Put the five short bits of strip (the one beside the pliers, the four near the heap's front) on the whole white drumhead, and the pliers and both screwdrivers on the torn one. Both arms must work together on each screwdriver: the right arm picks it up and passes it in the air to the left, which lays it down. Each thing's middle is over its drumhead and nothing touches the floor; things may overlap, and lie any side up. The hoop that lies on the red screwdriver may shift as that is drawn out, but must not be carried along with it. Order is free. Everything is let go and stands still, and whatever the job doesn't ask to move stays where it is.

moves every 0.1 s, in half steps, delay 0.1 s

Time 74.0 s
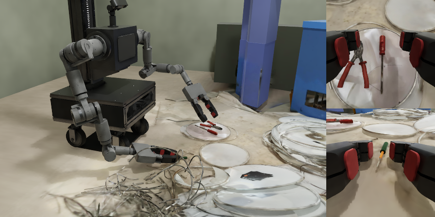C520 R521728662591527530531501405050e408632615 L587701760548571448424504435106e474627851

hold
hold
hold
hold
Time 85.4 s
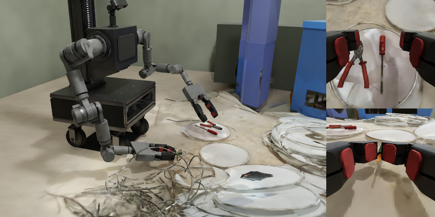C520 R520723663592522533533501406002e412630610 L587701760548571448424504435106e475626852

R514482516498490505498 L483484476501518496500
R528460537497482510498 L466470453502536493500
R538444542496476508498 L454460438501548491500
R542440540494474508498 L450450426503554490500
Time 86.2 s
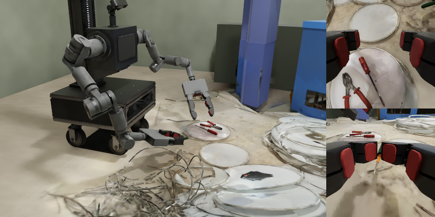C520 R530696679574526562563501423002e435605588 L566685732512570430402518501106e501609855

R500412517509476488498 L448446421502556489500
R497412514512476487498 L450446420502556489500
R496426512513480489498 L448444419503558490500
R494442508509484490498e497498497 L446446421503556490500
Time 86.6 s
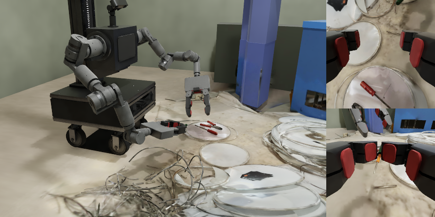C520 R530678681565514574575501434002e439599585 L555675716488572432412524542106e518600838

R497472503504492494498e488504491 L448444419502556489500
L448444419502558489500
L457452433501546491500
R499504498 L465464449500534494500
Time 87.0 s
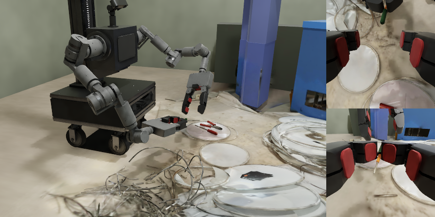C520 R529675683563511577577501436002e439599585 L545665701470574440434530569106e528591818

R499504498 L482482474501518497500
L495494493
hold
hold
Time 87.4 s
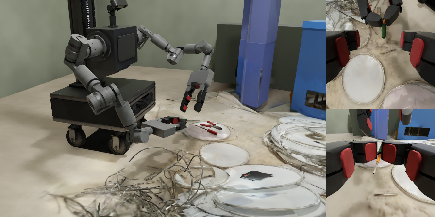C520 R529676683563512576577501436002e439599585 L542662697466575443440530574106e530585808

hold
L490516489500500500460
L480530480500500500460
L477538478500500500505
L474538475500500500508
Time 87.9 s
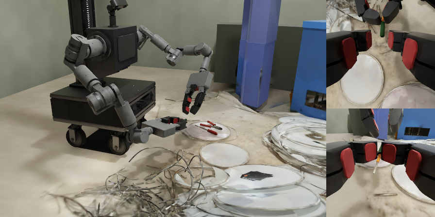C520 R529676683563512576577501436002e439599585 L540668695466575443440530574071e529588808

L474538475500500500506
L474538475
L477534476500500500505
L480530480500500500513
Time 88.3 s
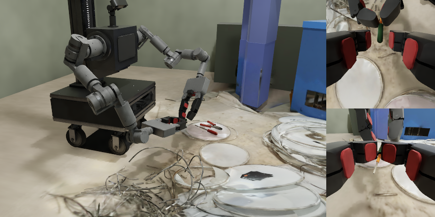C520 R529676683563512576577501436002e439599585 L534676690466575443440529574069e527593805

L490516489500500500460
L497506497500500500460
L500502500500500500491
L500500500500500500472
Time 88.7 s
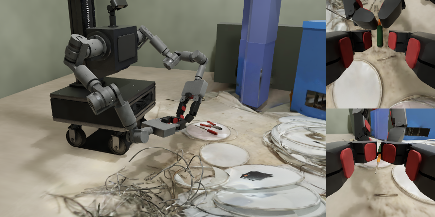C520 R529675683563512576577501436002e439599585 L532678688466575443440529574012e525595804

hold
hold
hold
hold
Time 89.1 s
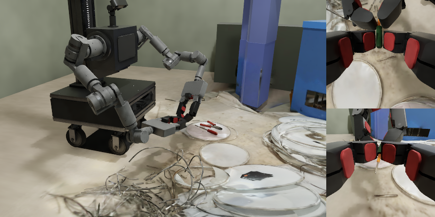C520 R529675683563512577577501436002e439599585 L532679687466575443440529575003e525595804

hold
L499502498
hold
L499502498
L497504497
L497504497
L499504496
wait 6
R499498496500500500540
R495498493500500500540
R492500490501500502540
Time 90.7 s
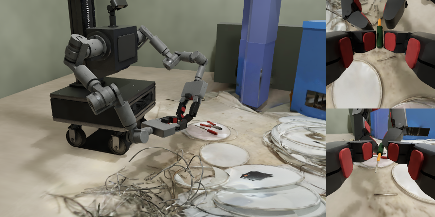C520 R528677682563513576577501436049e438599584 L533680688467575443440529574002e525595803

R492498490500500500524
R493496492500500500517e482504485
R493496492e481504483
R493498492 L522494520
